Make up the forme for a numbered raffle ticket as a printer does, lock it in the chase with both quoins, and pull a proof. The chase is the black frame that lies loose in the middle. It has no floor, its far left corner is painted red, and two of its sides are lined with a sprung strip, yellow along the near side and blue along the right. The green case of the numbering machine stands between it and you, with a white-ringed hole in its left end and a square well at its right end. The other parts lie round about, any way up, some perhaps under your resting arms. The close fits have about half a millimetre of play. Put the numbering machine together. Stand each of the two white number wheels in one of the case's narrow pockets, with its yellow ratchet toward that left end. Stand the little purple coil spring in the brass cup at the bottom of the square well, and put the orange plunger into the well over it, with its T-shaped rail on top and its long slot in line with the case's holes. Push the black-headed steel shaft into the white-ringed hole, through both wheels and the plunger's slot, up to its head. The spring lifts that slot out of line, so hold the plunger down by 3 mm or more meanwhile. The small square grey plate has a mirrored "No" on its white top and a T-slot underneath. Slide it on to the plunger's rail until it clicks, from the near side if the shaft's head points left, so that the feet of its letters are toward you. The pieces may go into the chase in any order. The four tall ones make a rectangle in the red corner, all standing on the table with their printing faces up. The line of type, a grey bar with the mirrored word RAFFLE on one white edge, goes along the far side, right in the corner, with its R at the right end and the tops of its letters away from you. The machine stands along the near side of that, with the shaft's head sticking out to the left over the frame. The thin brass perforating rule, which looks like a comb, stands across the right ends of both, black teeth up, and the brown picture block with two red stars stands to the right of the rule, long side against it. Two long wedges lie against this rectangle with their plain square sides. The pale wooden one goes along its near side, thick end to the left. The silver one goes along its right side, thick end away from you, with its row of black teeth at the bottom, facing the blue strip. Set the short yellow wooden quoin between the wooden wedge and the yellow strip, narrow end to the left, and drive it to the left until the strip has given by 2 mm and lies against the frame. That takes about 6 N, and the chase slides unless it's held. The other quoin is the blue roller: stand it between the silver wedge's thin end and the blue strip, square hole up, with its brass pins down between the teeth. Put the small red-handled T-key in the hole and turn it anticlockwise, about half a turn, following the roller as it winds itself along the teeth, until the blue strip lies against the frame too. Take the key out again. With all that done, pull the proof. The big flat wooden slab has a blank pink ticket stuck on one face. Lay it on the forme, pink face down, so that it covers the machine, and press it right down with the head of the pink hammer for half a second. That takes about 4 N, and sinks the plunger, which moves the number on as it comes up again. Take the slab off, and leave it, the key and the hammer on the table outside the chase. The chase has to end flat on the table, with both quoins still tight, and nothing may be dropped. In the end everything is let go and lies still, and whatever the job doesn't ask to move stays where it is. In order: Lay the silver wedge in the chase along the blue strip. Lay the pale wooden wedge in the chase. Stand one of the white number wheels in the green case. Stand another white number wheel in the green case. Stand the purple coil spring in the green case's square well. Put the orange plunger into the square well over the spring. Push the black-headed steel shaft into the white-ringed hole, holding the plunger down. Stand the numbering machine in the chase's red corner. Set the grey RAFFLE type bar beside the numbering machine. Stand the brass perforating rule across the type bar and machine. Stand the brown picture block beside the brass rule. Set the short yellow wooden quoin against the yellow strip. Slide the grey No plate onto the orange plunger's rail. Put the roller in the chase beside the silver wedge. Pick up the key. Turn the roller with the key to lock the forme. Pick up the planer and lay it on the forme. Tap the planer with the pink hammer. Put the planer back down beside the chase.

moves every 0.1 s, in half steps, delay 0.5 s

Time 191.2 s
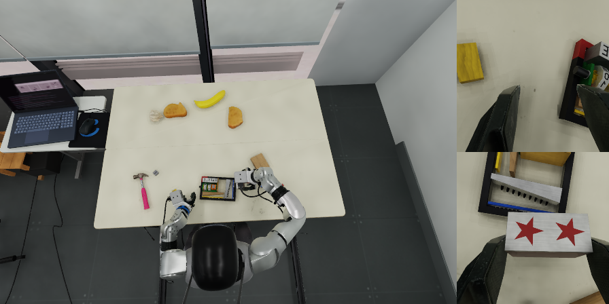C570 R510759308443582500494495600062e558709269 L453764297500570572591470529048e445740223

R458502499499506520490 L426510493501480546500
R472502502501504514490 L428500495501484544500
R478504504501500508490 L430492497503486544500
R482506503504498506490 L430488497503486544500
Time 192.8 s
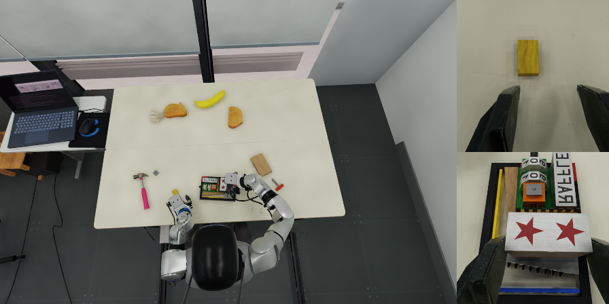C570 R494766307424566502506503600062e551720269 L443769294470568567587491549048e449741220

R494492502 L492496501
R496494502
R498496502
hold
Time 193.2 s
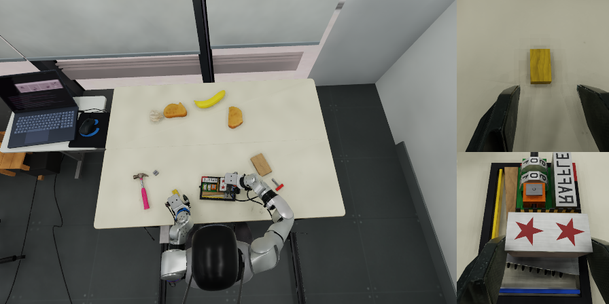C570 R494766307424565502505503600062e551720268 L440768294463565566586497551048e449741220

hold
hold
R498500502
R498502504
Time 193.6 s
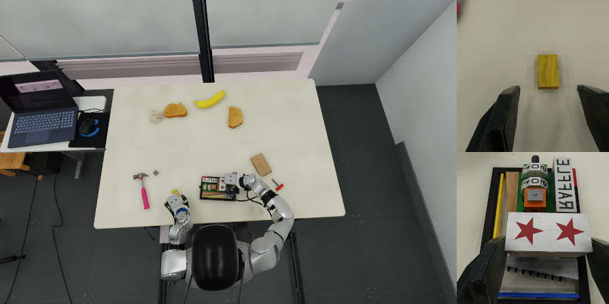C570 R493765307424564502505502600062e551720269 L439767294461564566586499551048e449741220

R498504504
R500504504498500502490
R502506502
R502508502
R502508498
R500510494
R502514494
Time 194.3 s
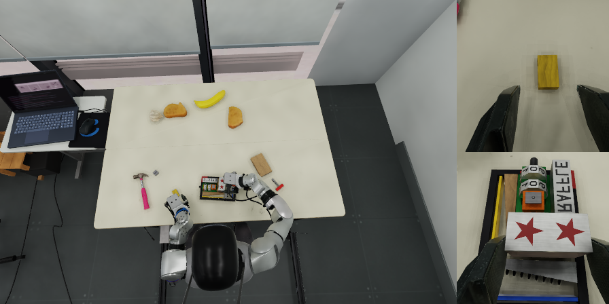C570 R492765308423564503505502600062e550720269 L439767294461564566586499551048e449741220

R502518494
R500520498
R500518500
R500518502
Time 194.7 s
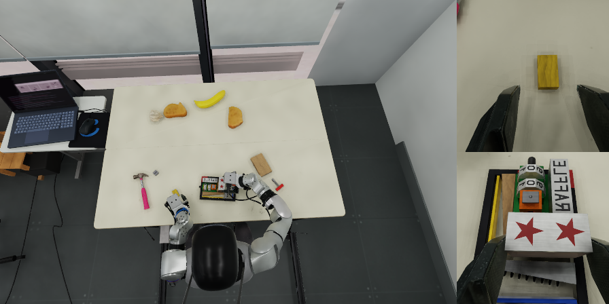C570 R492766308422563503505502600062e549721269 L439767294461564566586499551048e449741220

R500516504
R500512502
R502508502
R502506498
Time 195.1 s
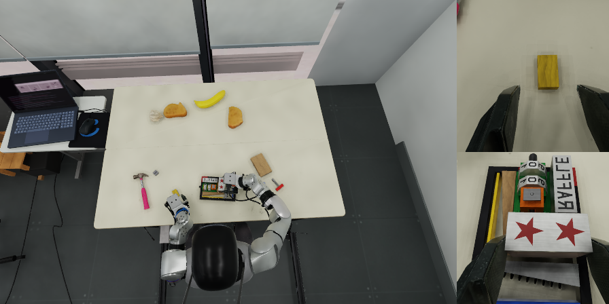C570 R492768308422563502505502600062e548722269 L439767294461564566586499551048e449741220

R502504498
hold
hold
hold
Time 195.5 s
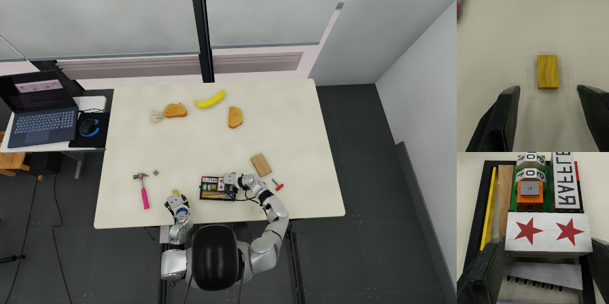C570 R491770308423563502505503600062e546722269 L439767294461564566586499551048e449741220

R502502500500500498514 L495510510
R502502500500500498511 L491520519
R502488500500500498507 L484528529
R502474500 L480530533
R502462500 L482526525
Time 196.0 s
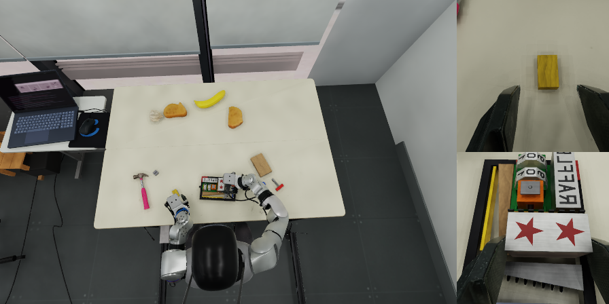C570 R491771308423564502504503600062e546722269 L439767294461564566586499551048e449741221

R500460500 L485520513
R500462500 L487512507
R502470500 L489506507
R502474500 L491504507
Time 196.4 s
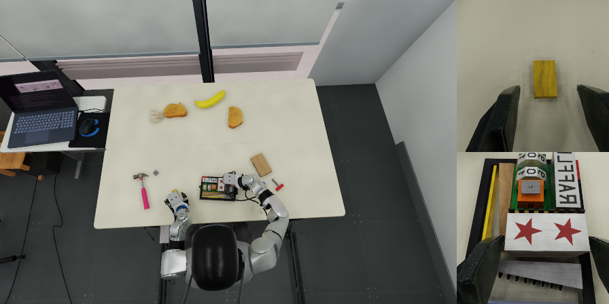C570 R492769308424565502504502600072e547722269 L437771299462564567586499550048e448741224

R506478500 L492504505
R506480500 L492502505
R506480500 L491502507
R506480502 L493502508
